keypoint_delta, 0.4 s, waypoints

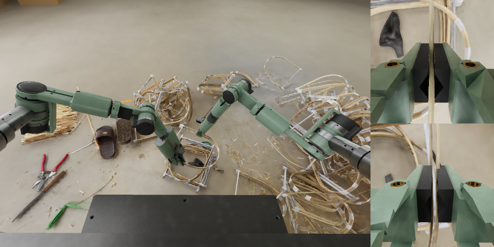R 76 714 562, -25 94 24, 51 -8 86, 4. L -16 730 404, 34 94 -7, -42 8 -90, 4. Base. Camera 899, 0 75 66, 100 0 0

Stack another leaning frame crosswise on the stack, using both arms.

R487555502494500485490504478 L487539501494500485490504478 B500500500
